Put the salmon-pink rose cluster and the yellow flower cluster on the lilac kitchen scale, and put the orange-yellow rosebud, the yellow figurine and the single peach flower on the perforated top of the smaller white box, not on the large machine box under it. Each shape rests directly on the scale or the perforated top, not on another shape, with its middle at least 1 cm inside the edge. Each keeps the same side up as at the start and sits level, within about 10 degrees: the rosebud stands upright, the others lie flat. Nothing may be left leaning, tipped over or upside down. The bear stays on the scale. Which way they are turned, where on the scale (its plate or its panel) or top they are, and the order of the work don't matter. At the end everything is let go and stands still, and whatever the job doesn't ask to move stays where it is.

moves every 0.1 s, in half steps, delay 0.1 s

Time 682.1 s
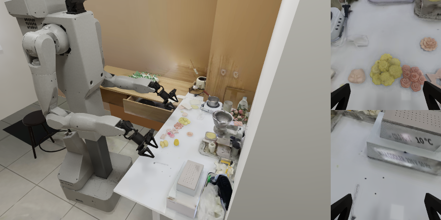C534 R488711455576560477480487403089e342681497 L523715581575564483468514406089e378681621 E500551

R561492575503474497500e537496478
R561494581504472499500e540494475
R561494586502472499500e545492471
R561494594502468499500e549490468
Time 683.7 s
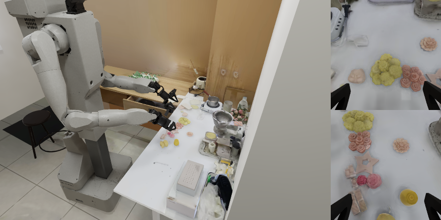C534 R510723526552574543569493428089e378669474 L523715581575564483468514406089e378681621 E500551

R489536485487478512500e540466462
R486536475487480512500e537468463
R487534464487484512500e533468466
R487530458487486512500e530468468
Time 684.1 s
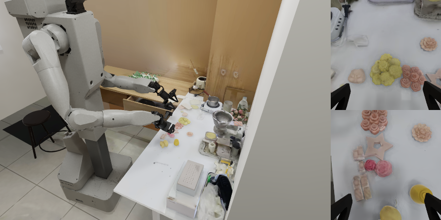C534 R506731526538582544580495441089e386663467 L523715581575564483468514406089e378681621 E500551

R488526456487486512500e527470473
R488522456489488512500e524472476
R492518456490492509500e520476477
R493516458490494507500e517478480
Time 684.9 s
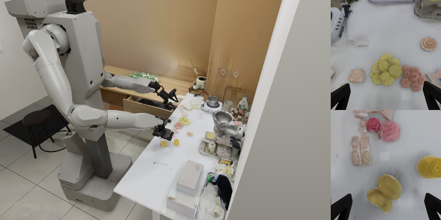C534 R500739515521590538588500452089e393655460 L523715581575564483468514406089e378681621 E500551

R499502492
R501500496
R501502496
R501500496
R501500496
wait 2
R497524503498500501492
R490548509500500500492
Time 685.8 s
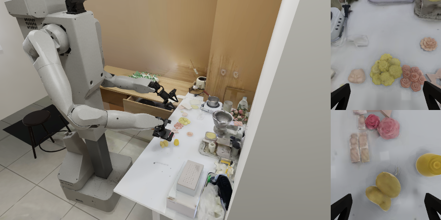C534 R500740513520590538588500452087e393655460 L523715581575564483468514406089e378681621 E500551

R488558510
R489558518
R490548516
R497534511
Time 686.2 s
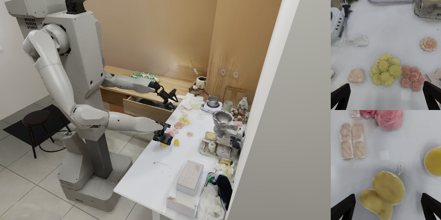C534 R500750513520590537588500452081e393656463 L523715581575564483468514406089e378681621 E500551

R500516506500500500460
R502504506500500500460
R502500506499498498460
R499500504499498498460
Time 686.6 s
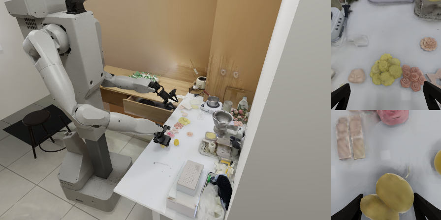C534 R499753514520591537588501452061e394657466 L523715581575564483468514406089e378681621 E500551

R499500504500500500460
R501502504500500500460
R501480504
R500458506
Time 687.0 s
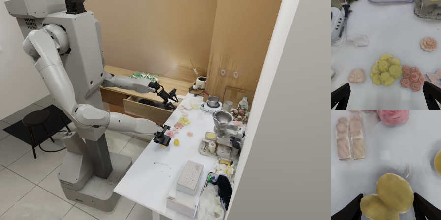C534 R499753514520591537588500452061e394657465 L523715581575564483468514406089e378681621 E500551

R499432503
R501418491
R506442486
R508476487
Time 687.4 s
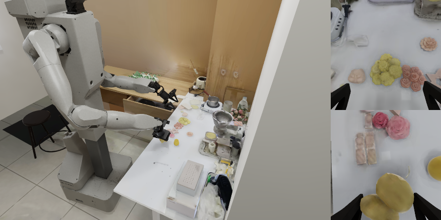C534 R498741516520590538588500453061e392656460 L523715581575564483468514406089e378681621 E500551

R500500494
R495504504
R495504504
R497502503
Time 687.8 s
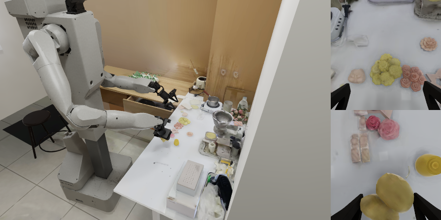C534 R500739514521590537588499453061e392654458 L523715581575564483468514406089e378681622 E500551

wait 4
R499492484 L473500508503514503500
R501484468 L446500515506528506500
R501480449 L429502533513536508500
R503476436 L423512541514536510500
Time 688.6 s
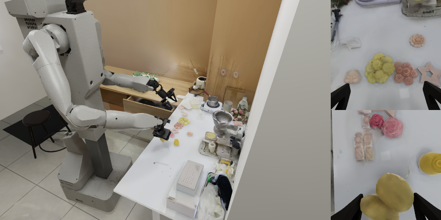C534 R498739513519590538588501453061e391654457 L517713580571566474455514412089e376680630 E500551

R508478453 L455506529510522505500
R511474457 L455500523508522506500
R507472456 L437502514507532508500
R505478469 L456500512506524505500
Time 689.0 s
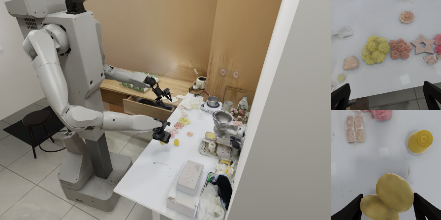C534 R498735503519591537588501452061e390651452 L506715585561571466438515423089e373675648 E500551

R507476456 L456506533509522503500
R508472447 L439508526511530507500
R508468439 L424506524511538509500
R510464432 L427510534513536508500
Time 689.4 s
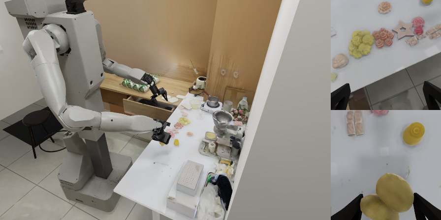C534 R498732497519591538588501453061e389649448 L495715588550575458424516437089e373668663 E500551

R507474456 L457508524508522506500
R506476458 L455506518508524506500
R505474455 L440508517508530506500
R504478467 L457504516508522504500
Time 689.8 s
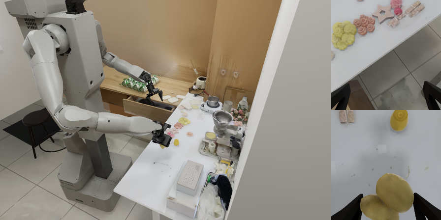C534 R499728487519591537588501452061e387646443 L484716591537580453412514454089e374659677 E500551

R508474458 L455510525510522505500
R507470450 L440514521509530508500
R507476462 L457508518506524505500
R509472455 L457512524508522506500
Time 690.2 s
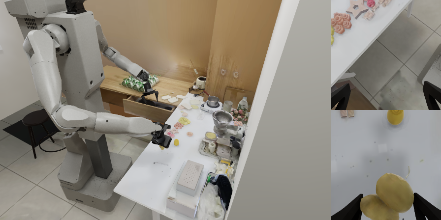C534 R499724481519591538588501453061e387643440 L474718594525584451405512472089e376650686 E500551

R505470450 L441514521509530508500
R505476463 L457512516508522504500
R507472456 L461514523508522504500
R507468450 L443522518509532508500
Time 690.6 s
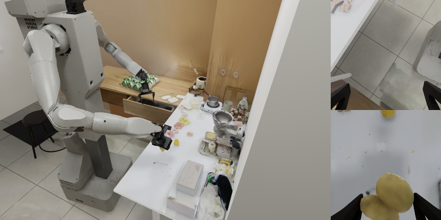C534 R499720474519591537588501452061e386641437 L465720598514587452401509488089e379642693 E500551

R507462443 L434536523511538509500
R510458438 L450540526511536507500
R506470454 L474526519506522505500
R505476463 L495526510505516503500
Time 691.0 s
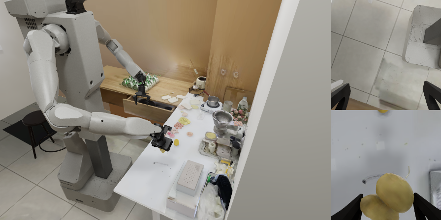C534 R500715465519591538588501453061e385637433 L451727601496589456401502512089e383637697 E500551

R503478470 L498534507505516503500
R504476472 L497536505505516503500
R507478475 L499526504503512501500
R504478474 L502516499
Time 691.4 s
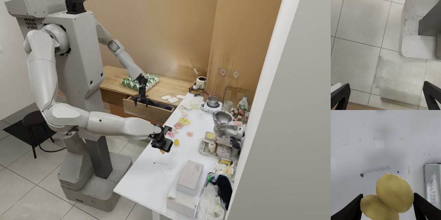C534 R500712461519591538588501453061e384635431 L450733603490591459403500523089e386638695 E500551

R505478475 L503510497
R504480480 L504508499
R505480482 L499510498
R505480482 L499510498
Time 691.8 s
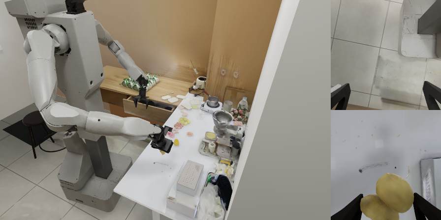C534 R500709457519591537588501453061e384634430 L450735603489591460403499525089e386640694 E500551

R505482482 L499508498
R505480482 L501508497
R504484486 L501506497
R505488490
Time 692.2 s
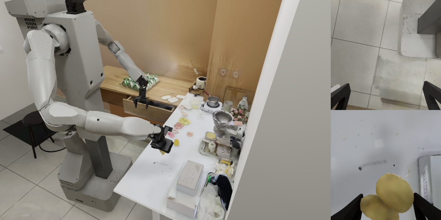C534 R500707455519591537588501453061e384633429 L450737603489591460403499525089e386640694 E500551

R505492494
R503494497
R505492496
R503494497
R503494497
R503496497
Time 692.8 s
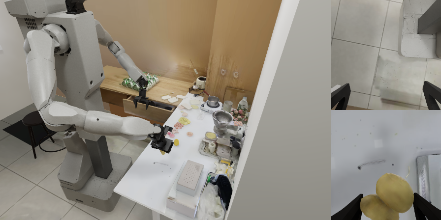C534 R500707455520591537588500453061e384632429 L450737603489591460403499525089e386641694 E500551

hold
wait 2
B504501496
B509502494
B514503492
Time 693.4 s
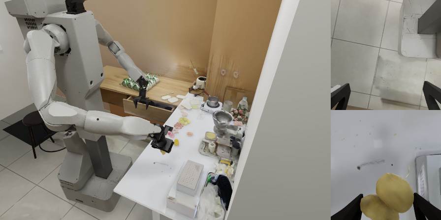C534 R500706454520591537588500453061e384632429 L450737602489591460403499525089e387641693 E500551

B517504491
B519505491
B519506491
B519506491
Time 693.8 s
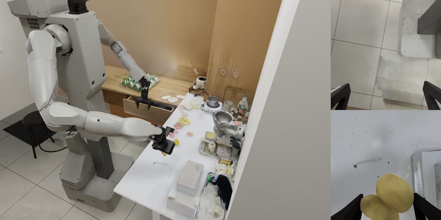C534 R502706451521591537587500451061e386632428 L455737600488591460404499527089e393641692 E500551

B519506491
B519506491
B519505491
B519505491
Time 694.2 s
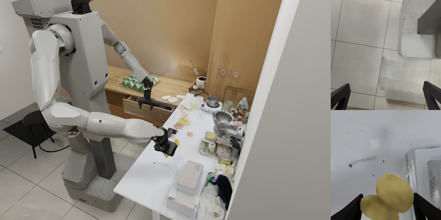C534 R505706448521591537586500449061e388632427 L461737598487591460404499529089e400641692 E500551

B519505491
B518506492
B518506492
B518506491
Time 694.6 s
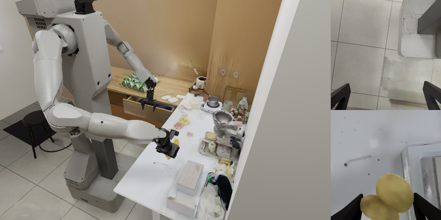C534 R508706445522591536585500448061e390632426 L466737596487591460405499530089e408641690 E500551

B519506491
B519505491
B519505491
B519505492
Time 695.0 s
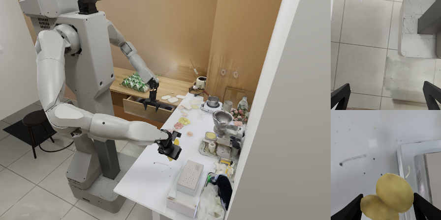C534 R511706442523591536584500446061e393632425 L472737594486591461405499532089e415641689 E500551

B519506492
B519506491
B519506491
B519506491
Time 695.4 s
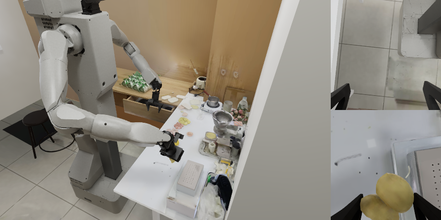C534 R513706439523591535583500445061e395632424 L477737591485591461406499534089e422641688 E500551

B518506491
B518505491
B518505491
B518505491
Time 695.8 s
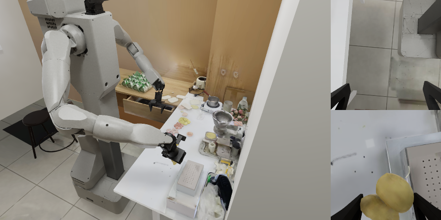C534 R516706436524591535582500443061e397632424 L482737589484591461407499536089e429641686 E500551

B519506491
B519506492
B519506492
B519506491
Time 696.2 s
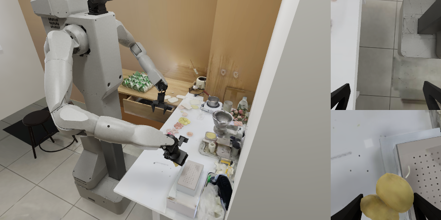C534 R518706433525591535581500442061e400632422 L488737586484591461407499537089e436641685 E500551

B519506491
B519506491
B518505491
B518505492
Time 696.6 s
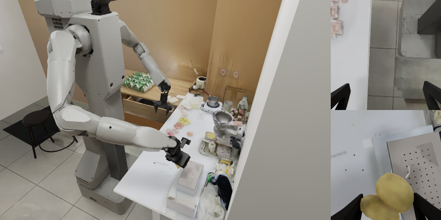C534 R521706430525591534580500440061e402632421 L493737584483591462408499539089e443641683 E500551

B518505492
B518506491
B519506491
B519506491
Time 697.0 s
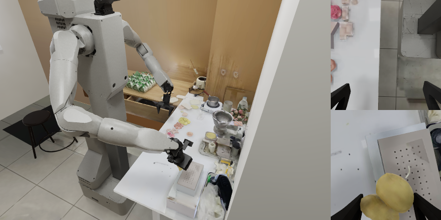C534 R523706426526591534579500439061e404632420 L498737581482591462409499541089e450641681 E500551

B519506491
B519506491
B519506491
B519506491
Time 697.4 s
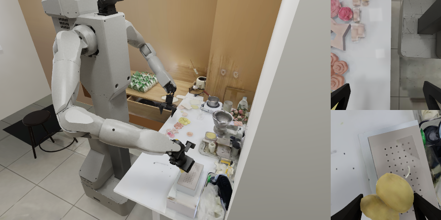C534 R526706423527591533578500437061e406632419 L504737578482591462409499542089e458641679 E500551

B519505491
B518505492
B518505492
B518506491
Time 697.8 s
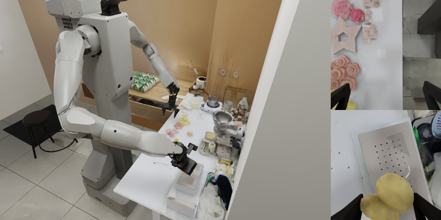C534 R528706420527591533577500436061e409632418 L509737575481591463410499544089e465641677 E500551

B518506491
B519506491
B519506491
B519506491
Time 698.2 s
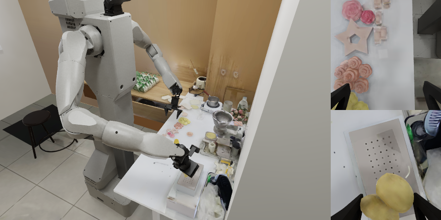C534 R530706416528591532576500434061e411632417 L514737572480591463411499546089e472641675 E500551

B519506492
B518506492
B518505491
B518505491
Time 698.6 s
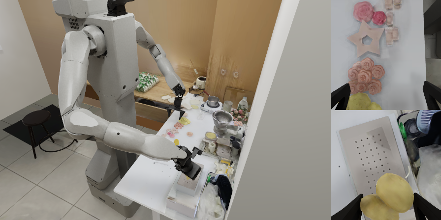C534 R532706413528591532574500433061e413632416 L519737569480591463412499547089e478641672 E500551

B518505491
B519505491
B514504494
B509503497
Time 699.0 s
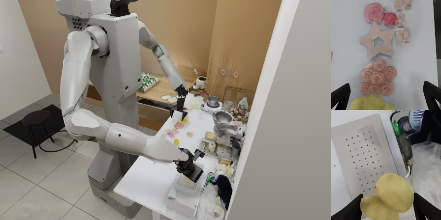C534 R534706409529591531573500432061e415632414 L524737565479591464413499549089e485641670 E500551

B505502499
hold
hold
hold
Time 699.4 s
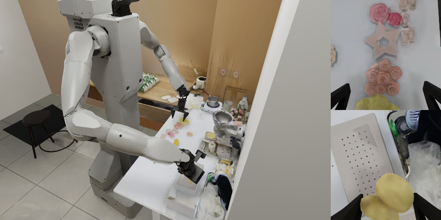C534 R535706408529591531573500431061e416632414 L525737564479591464413499549089e487641669 E500551

hold
R488514500500500500505 L501528497
R475530502 L502554492
R477540501 L501566490
R478548502 L499562487500500500500
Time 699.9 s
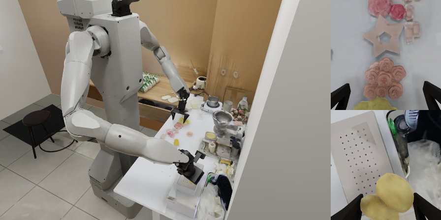C534 R534708408530590531573499431061e415633414 L526744565479591465413499550089e486644666 E500551

R489538505 L504546491
R499528506 L505532492
R502516506500500500514 L502516496499498498495
R503508505498500501514 L503504498499498498495
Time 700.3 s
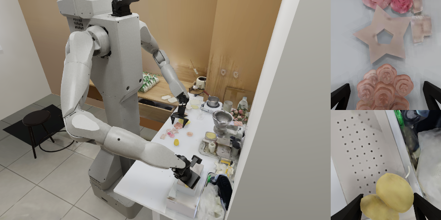C534 R531715408529591531573501431062e414635415 L526753563479591465413500549088e485649662 E500551

R501502502498500501510 L497500499500500500490
L499500498501500502490
L500500500500500500490
L499500498498500501490
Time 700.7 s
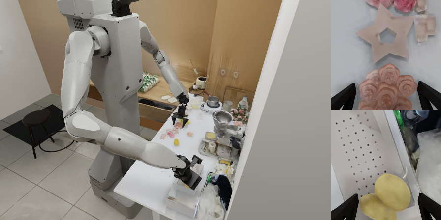C534 R531715408529591531573500431073e414635415 L526753563480591464413500549074e485649662 E500551

L497500499500500500490
L499500498500500500490
L500500500500500500495
L500500500500500500495
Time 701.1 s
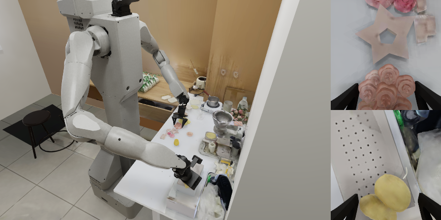C534 R531715408529591531573500431073e414635415 L526753563480591464413500549067e485649662 E500551

R500486500 L500488500500500500495
R500470500 L500476500500500500505
R499450498 L499462498
R496436490 L502454503
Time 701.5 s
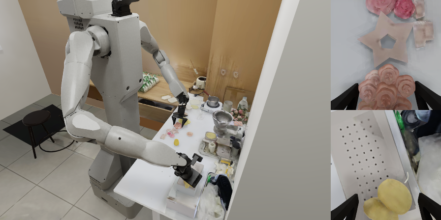C534 R532712410528591531573500432073e414634415 L525750562480591464413500549067e485649662 E500551

R489426479 L504446507
R483420473 L502440506
R485448481 L499462503
R491480487 L500488504
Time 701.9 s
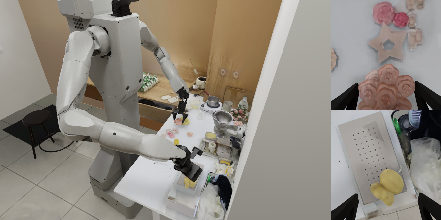C534 R530699407529591530573499432073e411629411 L526740562480591464413501549067e487644666 E500551

R496500498 L500500504
R495506508
R497504507
R495502503
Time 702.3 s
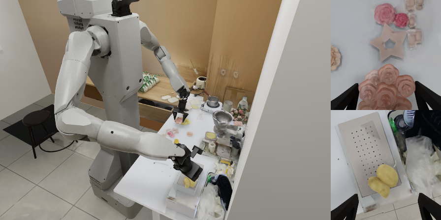C534 R530696405530591529573498431073e410628410 L527739562481591464413501550067e487643667 E500551

R497502502
hold
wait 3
R504500528500504500500 L519498493500492500500
R509500558500508500500 L538496485500482500500
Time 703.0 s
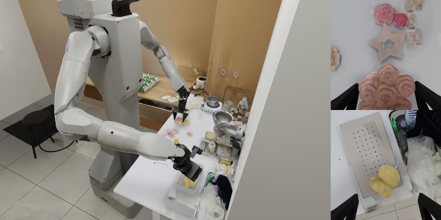C534 R530697406529591530572499431073e409628410 L527739562480591464413501549067e487643667 E500551

R507502555 L535496487500486500500
R506504558502504499500 L536492482497486499500
R510502560499510498500 L542492480499482498500
R511502576500510500500 L548492479499480498500
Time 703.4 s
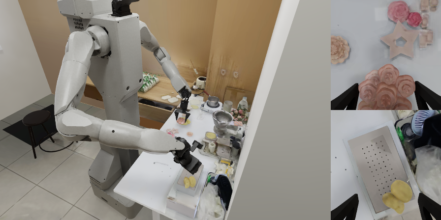C534 R531697417531591528568500427073e408631411 L532739561483591463408499539067e487645665 E500551

R507504555 L533494481497488499500
R510506556502504499500 L532494484497488499500
R513504561499508498500 L539494482499484498500
R511508573499508498500 L548492479499480498500
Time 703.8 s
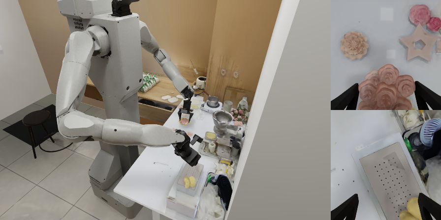C534 R533698428532591526564500423073e408634414 L539738559487591461404499529067e487648662 E500551

R507508559 L536492482499488498500
R507510562503504501500 L534492483499488498500
R509510563500510500500 L539492482499484498500
R512512571499510498500 L545492478499480498500
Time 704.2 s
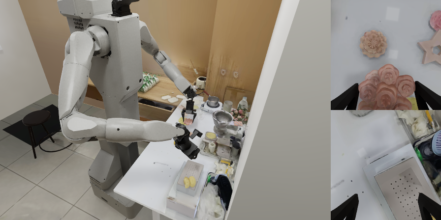C534 R534699439533591525560500420073e409639417 L546738556491591461402499519067e487651659 E500551

R507512562e510518515 L536492482499486498500
R508516564503504501500e511518517 L534492483497488499500
R512512559500508500500 L540492484497484499500
R518508565498510497500 L549492480499480498500
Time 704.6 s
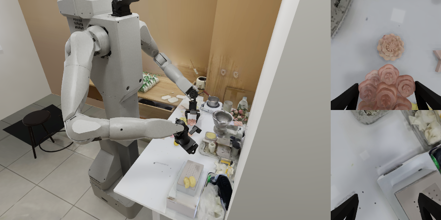C534 R535703452534591524556501417073e410644421 L552737554496591460400499508067e487654655 E500551

R512508559 L535492480499486498500
R506512561503504501500 L532492480499488498500
R515508552499510498500 L539492482499484498500
R518504555496510498500 L549492480499480498500
